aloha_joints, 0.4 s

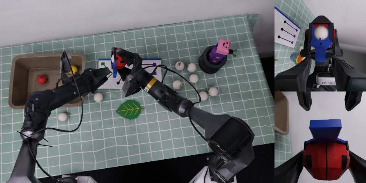R joints 36 109 -56 -9 -50 -64, 424 31 241, 75 66 2, 22 -28 93, 70. L joints -4 88 -60 -82 54 12, 363 84 275, 42 -83 -38, 20 -32 93, 39. Camera 123 6 1002, 22 -3 -97, -14 -99 0
[-0.072, 1.537, -1.045, -1.429, 0.939, 0.208, 0.39, 0.620, 1.898, -0.986, -0.151, -0.878, -1.115, 0.70]

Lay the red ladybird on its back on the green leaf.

[-0.072, 1.537, -1.045, -1.429, 0.939, 0.208, 0.40, 0.624, 1.919, -1.004, -0.141, -0.915, -1.111, 0.59]
